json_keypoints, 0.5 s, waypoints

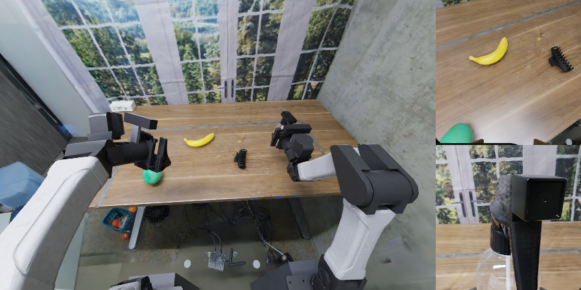R 535 -275 118, 100 -5 -1, -5 -100 0, 59. L 347 218 208, 65 -42 -63, -50 -86 6, 60. Camera -3 49 637, 69 -5 -72, -7 -100 0
{"right": {"points": [415.0, -268.8, 119.6, 536.9, -235.7, 118.5, 532.8, -314.3, 118.4]}, "left": {"points": [268.7, 268.2, 283.1, 327.1, 183.1, 210.1, 367.2, 252.4, 205.3]}}

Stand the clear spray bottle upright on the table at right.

{"right": {"points": [426.3, -273.1, 83.2, 547.7, -267.9, 82.2, 543.4, -305.4, 82.1]}, "left": {"points": [266.0, 265.6, 287.6, 326.4, 182.7, 213.5, 365.4, 252.3, 210.4]}}
